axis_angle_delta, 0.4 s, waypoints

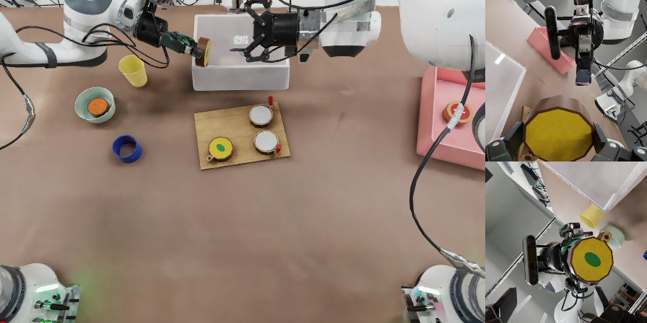R 619 23 267, 14 98 -16, -74 0 -68, 84. L 604 101 203, -31 -92 -26, -73 5 69, 75. Camera 19 -15 867, 37 1 -93, 0 -100 0

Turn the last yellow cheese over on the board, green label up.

right position: 1.1 2.3 -1.0; rotation: 0.11 0.83 -0.55 3.2; gripper: 8.5
left position: 3.3 -0.3 3.9; rotation: -1.00 0.08 0.05 15.3; gripper: 7.4
